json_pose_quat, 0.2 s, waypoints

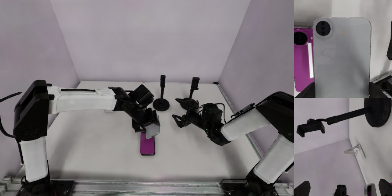R 340 -141 146, 74 66 -15, -27 8 -96, 94. L 239 -13 122, 12 -50 -86, 10 -85 51, 71. Camera -175 8 661, 75 0 -66, 1 -100 1
{"right": {"position": [0.340, -0.141, 0.146], "rotation": [0.622, -0.650, 0.393, -0.191], "gripper": 0.094}, "left": {"position": [0.239, -0.013, 0.122], "rotation": [0.263, 0.962, 0.065, 0.043], "gripper": 0.071}}

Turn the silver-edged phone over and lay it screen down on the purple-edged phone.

{"right": {"position": [0.340, -0.140, 0.146], "rotation": [0.622, -0.651, 0.392, -0.190]}, "left": {"position": [0.230, -0.001, 0.108], "rotation": [0.134, 0.985, 0.041, 0.103], "gripper": 0.058}}
